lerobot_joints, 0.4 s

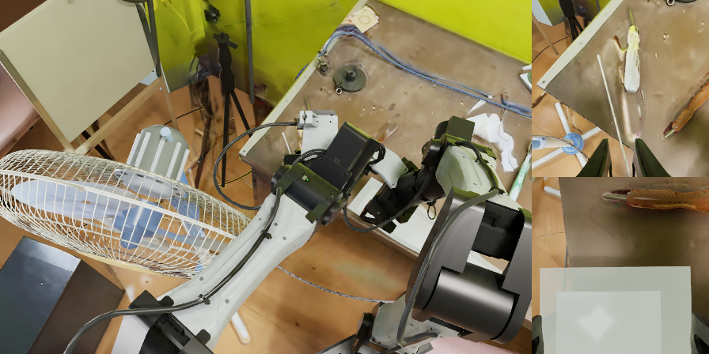R joints -47 91 52 -48 -24 -71, 233 -377 46, 34 24 -91, 44 -90 -7, 91. L joints -64 132 121 -42 -27 -31, 321 -262 147, 65 -29 -71, -41 -91 -1, 16. Camera 14 -34 796, 42 -20 -88, -42 -91 0
{"right_j1.pos": -46.8, "right_j2.pos": 90.7, "right_j3.pos": 52.3, "right_j4.pos": -48.0, "right_j5.pos": -24.2, "right_j6.pos": -71.3, "right_grip.pos": 93, "left_j1.pos": -64.2, "left_j2.pos": 131.8, "left_j3.pos": 121.2, "left_j4.pos": -42.3, "left_j5.pos": -27.4, "left_j6.pos": -30.6, "left_grip.pos": 16}

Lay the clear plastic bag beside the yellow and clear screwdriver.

{"right_j1.pos": -46.0, "right_j2.pos": 90.8, "right_j3.pos": 47.7, "right_j4.pos": -40.9, "right_j5.pos": -25.1, "right_j6.pos": -74.1, "right_grip.pos": 88, "left_j1.pos": -64.2, "left_j2.pos": 131.8, "left_j3.pos": 121.2, "left_j4.pos": -42.3, "left_j5.pos": -27.4, "left_j6.pos": -30.6, "left_grip.pos": 18}
